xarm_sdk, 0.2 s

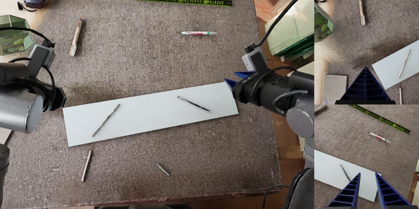R 412 -165 156, 57 29 -77, 54 -84 8, 36. L 359 330 122, 42 -12 -90, -28 -96 -1, 0. Camera 141 185 841, 25 -18 -95, -2 -98 18
right.set_servo_cartesian([412.0, -165.4, 156.2, 173.7, -39.2, 36.8])
right.set_gripper_position(297)
left.set_servo_cartesian([358.9, 330.4, 122.3, -179.6, -25.6, -16.5])
left.set_gripper_position(0)

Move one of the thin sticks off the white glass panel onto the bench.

right.set_servo_cartesian([406.0, -156.8, 142.6, 173.6, -35.8, 41.2])
left.set_servo_cartesian([343.1, 331.4, 104.3, -179.7, -19.8, -16.9])
